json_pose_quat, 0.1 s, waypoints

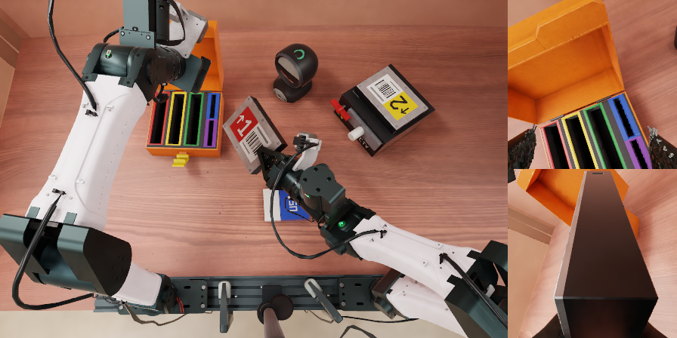R 298 11 162, 75 60 -30, 17 -60 -78, 26. L 465 170 257, 62 -13 -77, -43 -88 -20, 73. Camera 58 28 787, 31 1 -95, -1 -100 -2
{"right": {"position": [0.298, 0.011, 0.162], "rotation": [0.432, -0.797, 0.116, -0.405], "gripper": 0.026}, "left": {"position": [0.465, 0.170, 0.257], "rotation": [0.019, -0.910, 0.242, -0.335], "gripper": 0.073}}

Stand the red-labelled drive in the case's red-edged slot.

{"right": {"position": [0.319, 0.039, 0.136], "rotation": [0.416, -0.775, -0.171, -0.444], "gripper": 0.000}, "left": {"position": [0.418, 0.123, 0.257], "rotation": [0.058, -0.819, 0.510, -0.255], "gripper": 0.072}}
